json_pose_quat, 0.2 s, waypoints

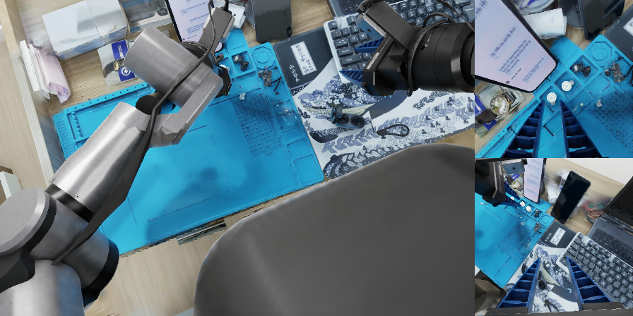R 338 -282 144, 48 31 -82, 54 -84 -1, 45. L 458 -51 35, 33 -21 -92, -73 -68 -11, 25. Camera 140 16 884, 17 -7 -98, -40 -92 0
{"right": {"position": [0.338, -0.282, 0.144], "rotation": [0.088, -0.916, -0.266, -0.288], "gripper": 0.045}, "left": {"position": [0.458, -0.051, 0.035], "rotation": [0.027, 0.894, -0.401, 0.196], "gripper": 0.025}}

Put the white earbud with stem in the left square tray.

{"right": {"gripper": 0.046}, "left": {"position": [0.442, -0.041, 0.069], "rotation": [0.026, 0.894, -0.400, 0.200], "gripper": 0.046}}
